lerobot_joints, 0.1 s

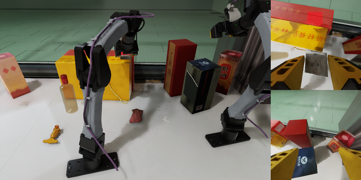R joints -19 68 102 -69 -15 -10, 282 -361 410, 83 -1 -55, -1 -100 0, 93. L joints -37 104 121 -74 -23 -30, 376 104 311, 64 0 -77, -1 -100 -1, 54. Camera -433 238 619, 82 -19 -54, -22 -97 0
{"right_j1.pos": -19.0, "right_j2.pos": 67.9, "right_j3.pos": 101.9, "right_j4.pos": -68.8, "right_j5.pos": -15.5, "right_j6.pos": -10.2, "right_grip.pos": 100, "left_j1.pos": -37.0, "left_j2.pos": 104.0, "left_j3.pos": 121.5, "left_j4.pos": -74.1, "left_j5.pos": -22.7, "left_j6.pos": -29.9, "left_grip.pos": 58}

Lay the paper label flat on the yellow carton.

{"right_j1.pos": -19.0, "right_j2.pos": 67.9, "right_j3.pos": 101.9, "right_j4.pos": -68.8, "right_j5.pos": -15.5, "right_j6.pos": -10.2, "right_grip.pos": 100, "left_j1.pos": -27.3, "left_j2.pos": 114.6, "left_j3.pos": 142.6, "left_j4.pos": -81.8, "left_j5.pos": -16.3, "left_j6.pos": -19.5, "left_grip.pos": 55}
